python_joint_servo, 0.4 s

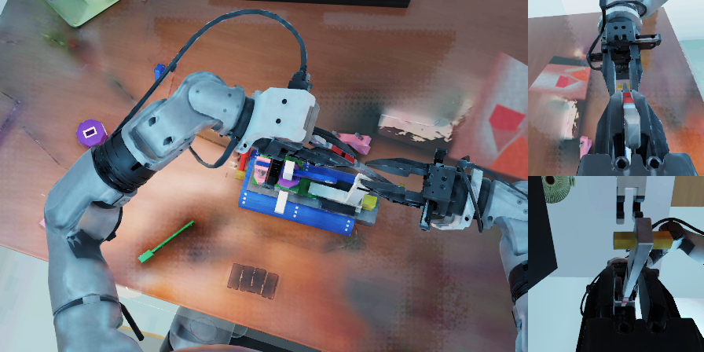R joints -72 -61 99 25 -84 32 -71, 302 -74 203, 1 99 -17, -100 1 0, 19. L joints -66 44 -38 6 -52 35 -57, 300 -35 252, -1 -95 -30, -100 2 -2, 6. Camera 97 3 961, 22 6 -97, 26 -96 0
right.servo_j([-1.249, -1.064, 1.733, 0.436, -1.459, 0.567, -1.245])
right.gripper.move(0.019)
left.servo_j([-1.156, 0.760, -0.656, 0.103, -0.905, 0.611, -0.999])
left.gripper.move(0.006)

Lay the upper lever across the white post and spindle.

right.gripper.move(0.020)
left.servo_j([-1.469, 0.705, -0.802, 0.140, -0.854, 0.931, -1.002])
left.gripper.move(0.000)
